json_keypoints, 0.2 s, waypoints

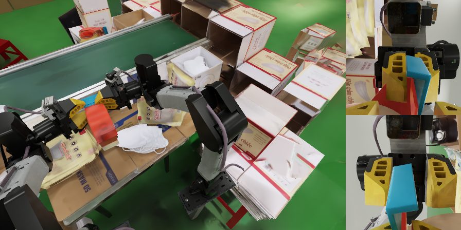R 332 30 281, -1 100 -1, -2 -1 -100, 5. L 331 79 276, 29 -96 -1, 4 0 100, 37. Camera -111 8 726, 53 -28 -80, -47 -88 1
{"right": {"points": [333.3, -90.2, 281.4, 332.1, 29.9, 293.0, 331.6, 29.7, 268.0]}, "left": {"points": [296.2, 194.3, 276.9, 332.2, 79.6, 304.2, 329.7, 79.3, 247.4]}}

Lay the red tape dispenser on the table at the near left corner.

{"right": {"points": [333.5, -90.6, 280.9, 332.7, 29.5, 290.0, 332.3, 29.3, 270.0]}, "left": {"points": [302.3, 191.2, 280.9, 334.3, 75.5, 290.4, 333.9, 75.5, 270.4]}}
